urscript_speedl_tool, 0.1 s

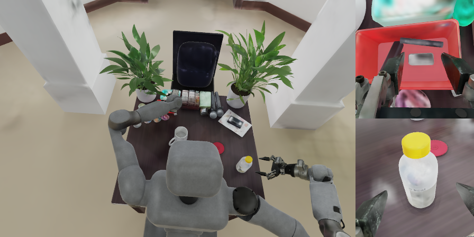R 485 1107 378, -75 57 34, 42 0 91, 88. L -42 1182 862, -12 83 55, 97 21 -10, 47. Camera 1245, 1 85 53, 100 -1 0

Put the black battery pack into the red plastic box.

speedl(in_tool([0.000, 0.000, 0.000, 0.00, 0.00, 0.00]), a=5) # right
rq_move(1) # right
speedl(in_tool([0.052, 0.137, -0.076, -0.49, 0.15, 0.56]), a=5) # left
rq_move(120) # left
